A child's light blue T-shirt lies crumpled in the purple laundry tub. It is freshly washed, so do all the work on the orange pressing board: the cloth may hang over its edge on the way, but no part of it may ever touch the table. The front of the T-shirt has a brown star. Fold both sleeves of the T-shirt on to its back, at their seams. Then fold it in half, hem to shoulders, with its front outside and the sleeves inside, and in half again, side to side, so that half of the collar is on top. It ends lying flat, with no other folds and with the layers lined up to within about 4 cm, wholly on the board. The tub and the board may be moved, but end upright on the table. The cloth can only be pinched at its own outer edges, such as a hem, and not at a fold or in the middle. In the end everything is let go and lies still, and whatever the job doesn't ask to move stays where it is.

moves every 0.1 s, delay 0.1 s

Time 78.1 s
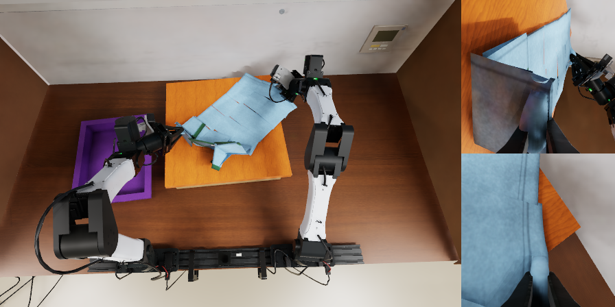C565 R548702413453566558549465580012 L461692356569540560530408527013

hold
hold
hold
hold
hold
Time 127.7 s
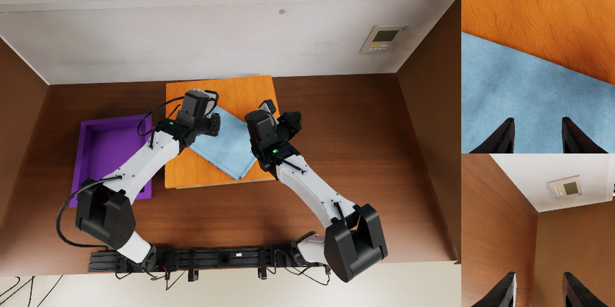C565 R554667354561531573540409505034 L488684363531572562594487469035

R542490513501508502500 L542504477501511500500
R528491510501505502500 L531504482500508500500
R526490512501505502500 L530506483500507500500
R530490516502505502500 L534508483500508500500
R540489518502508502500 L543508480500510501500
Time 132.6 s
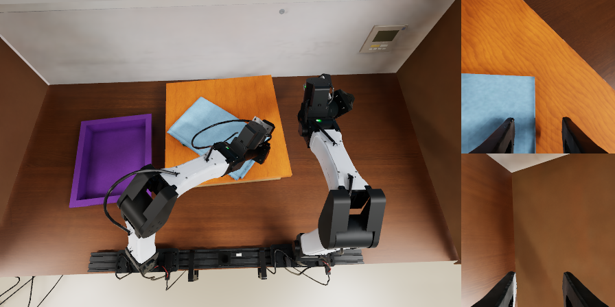C565 R594662366578532553542410491034 L531702348549570552580487441035

L496509500
L496509500
L496509500
L496509500
L496509500
L497509499
L498508498
L500500500500500500500
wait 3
L500500500500500500465
L500500500500500500465
L501499500500500500487
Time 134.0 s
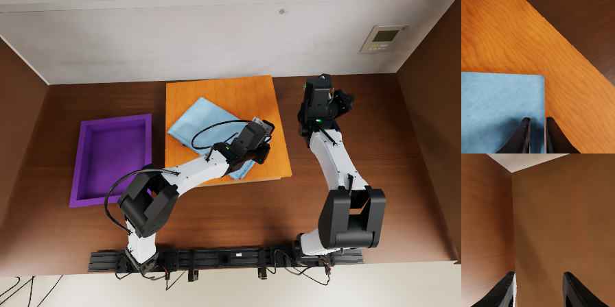C565 R594662366578532553542410491034 L531703348549570552580488441012

L500499500500500500489
L500499500500500500489
L500499500500500500489
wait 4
L506498499
L511496498
L516494499
L520493498
L522493496
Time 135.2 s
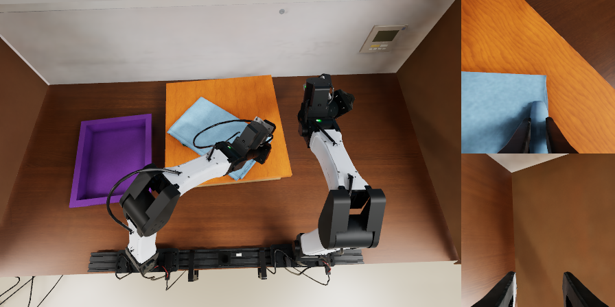C565 R594662366578532553542410491034 L532703349548571552580488441012

L520492496
L516492497
L516491497
L516490497
L518490497
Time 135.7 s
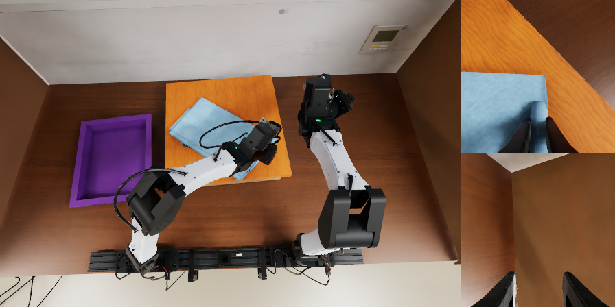C565 R594662366578532553542410491034 L536703348547571552580489441012

L518489497
L515489498501500497490
L512489499501500497490
L510489500501500497490
L509489500502500497490
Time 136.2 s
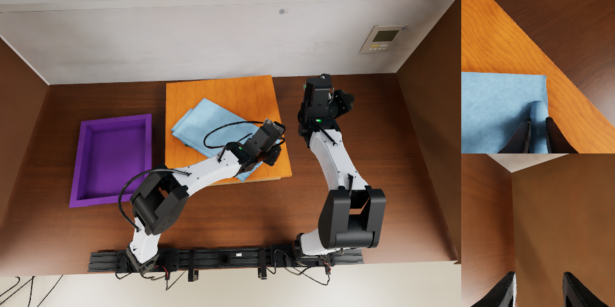C565 R594662366578532553542410491034 L539703347547572551580489441012

L509489500502500497490
L509490500502500497490
L508490500502500497490
L507490501
L505490502
L503491503
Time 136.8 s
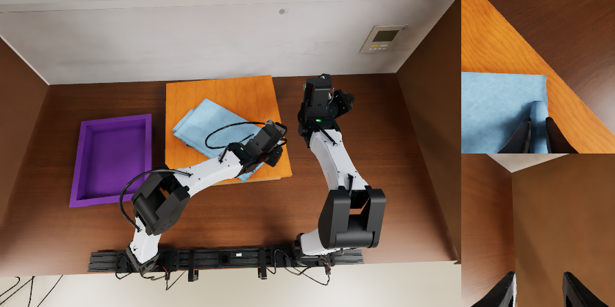C565 R594662366578532553542410491034 L540703346548571551580488441012

L502491502
L502492502
L501493502
L501494502
L500496501
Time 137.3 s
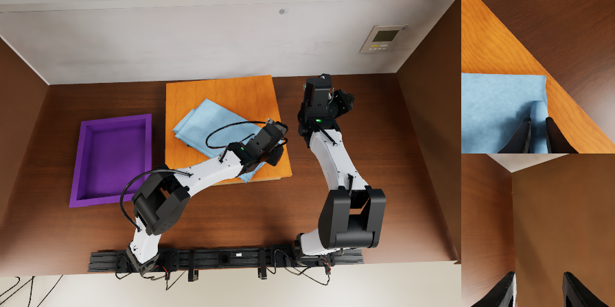C565 R594662366578532553542410491034 L541702346549571552580488441012

L500496501
L500496500
L500497500
L500497500
L500497500
L500497500
L500497500
L500497500
L500497500
L500497500
L500497500
L494486503497499497490
L489474507494497494490
L483462511492496490490
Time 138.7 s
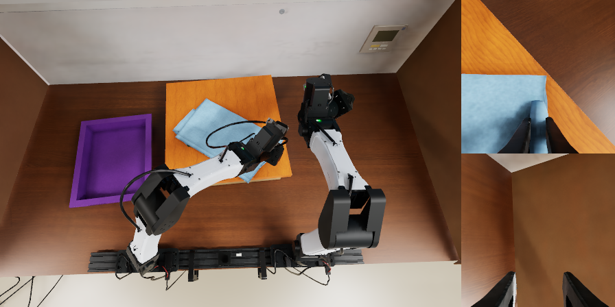C565 R594662366578532553542410491034 L541700346548572550580487442012

L480454515492495486490
L477453517491495485490
L483467511493497489490
L483470508493499490490
L481471508492500491490
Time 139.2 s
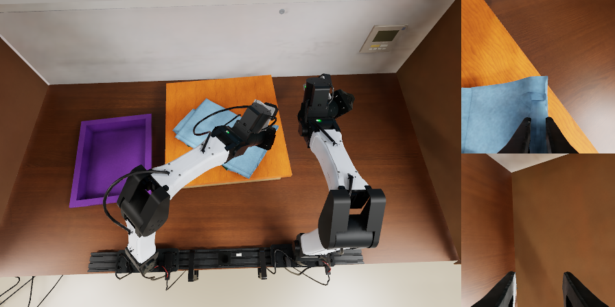C565 R594662366578532553542410491034 L534686352554568549581473448012

L477465512492500489490
L481467511494500490490
L480466510495501490490
L479467509494502490490
L475465512493502489490
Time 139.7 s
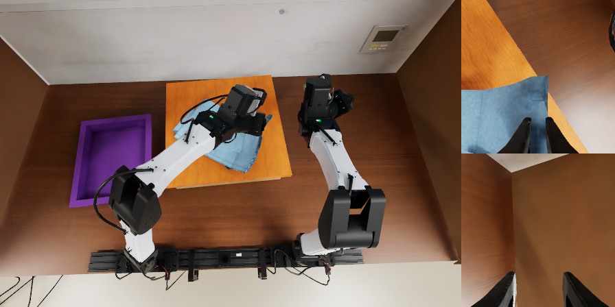C565 R594662366578532553542410491034 L527674356560567543578460452012

L480470510495501490490
L479471510494502488490
L476474510491502486490
L472473513490502484490
L469474516489502482490
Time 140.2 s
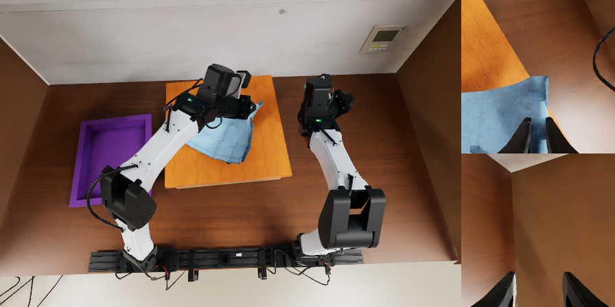C565 R594662366578532553542410491034 L517662363569560540572447456012

L470479515486503480490
L478489510487504483490
L477503513485504483490
L475516516483504483490
L473520518484504484490
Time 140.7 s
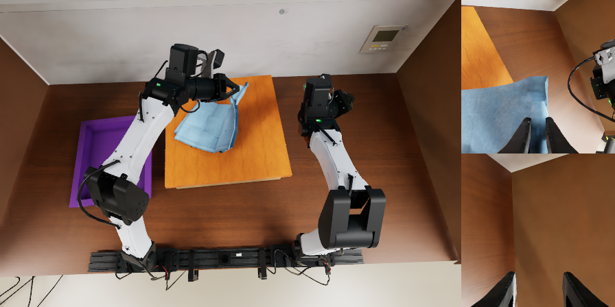C565 R594662366578532553542410491034 L506652370581548535559429462012

L470525519485503486490
L472530517487504486490
L471535517487504487490
L477537511487504490490
L478546510487504493490
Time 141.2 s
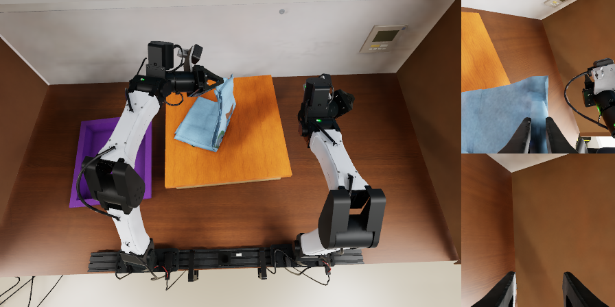C565 R594662366578532553542410491034 L495655378587538532548419468012

L478550510489504494490
L474555512490503494490
L477550510491502496490
L478552508492503497490
L481551507494503497490
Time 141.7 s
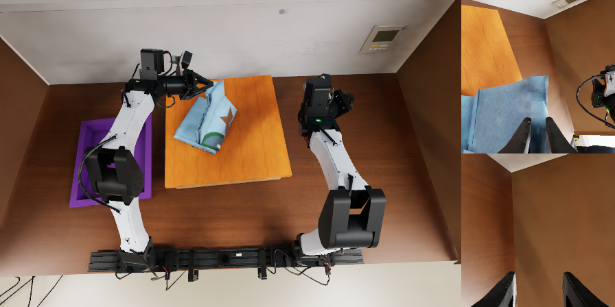C565 R594662366578532553542410491034 L487665383589535530543414473012

L480552507494503497490
L480552506493502498490
L483544503493502498490
L486539501494502498490
L488536501495502498490
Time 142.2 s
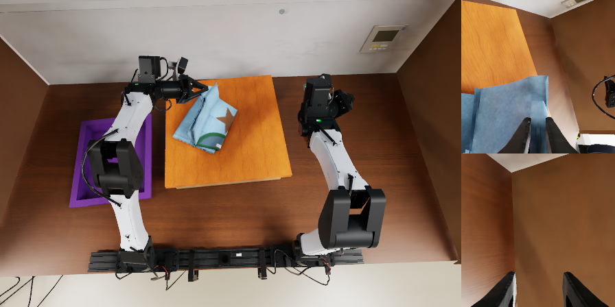C565 R594662366578532553542410491034 L482675387589535529543414473012

L488537500494502498490
L488537500494502498490
L488536500494502498490
L489534500494502498490
L489533500494501497490
